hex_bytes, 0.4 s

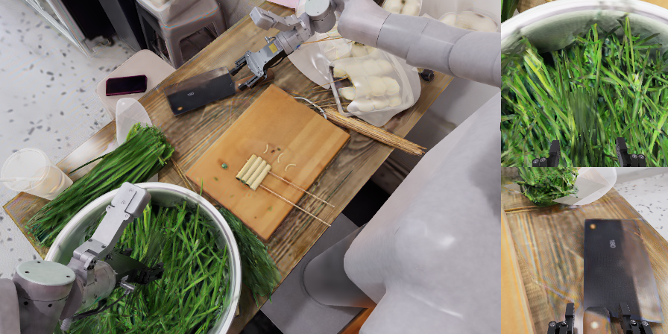R -31 704 549, -79 48 -38, -43 0 90, 47. L -210 632 67, 14 95 29, 92 -1 -38, 62. Camera 751, 0 92 38, 100 0 0

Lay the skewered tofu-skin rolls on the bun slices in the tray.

A7B5727619005E37DA01B7C145857EA3082C88B489
